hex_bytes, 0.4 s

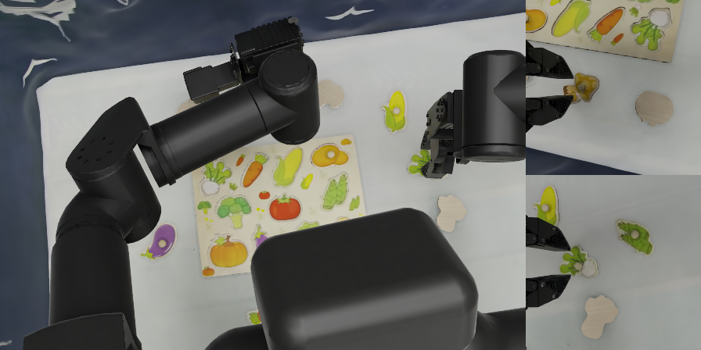R 285 1085 256, 0 100 0, -5 0 -100, 34. L 6 1094 364, 0 100 0, -30 0 95, 25. Camera 1139, 0 98 21, 100 0 0

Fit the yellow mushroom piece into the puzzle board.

800800800800800800AEC8517FC8B6800800800C17
